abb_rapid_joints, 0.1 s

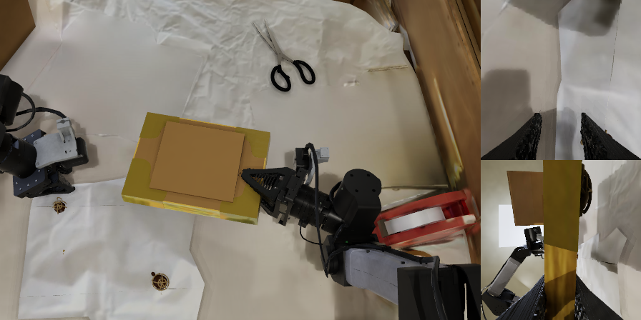R joints 0 88 21 52 -58 78, 322 -165 134, 51 85 -15, -8 -12 -99, 17. L joints -11 114 77 -44 32 63, 364 144 40, 1 -55 -84, -98 -18 11, 39. Camera 5 -12 857, 43 -18 -89, -8 -98 16
T_ROB_R: MoveAbsJ [0.1,88.0,21.4,52.3,-58.1,78.2], vmax, fine, tool0;
T_ROB_R: g_MoveTo 17.2;
T_ROB_L: MoveAbsJ [-11.2,114.3,77.1,-44.3,32.1,63.4], vmax, fine, tool0;
T_ROB_L: g_MoveTo 39.3;

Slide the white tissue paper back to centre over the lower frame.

T_ROB_R: g_MoveTo 0.0;
T_ROB_L: MoveAbsJ [-11.2,114.1,77.4,-44.9,32.2,63.4], vmax, fine, tool0;
T_ROB_L: g_MoveTo 40.0;
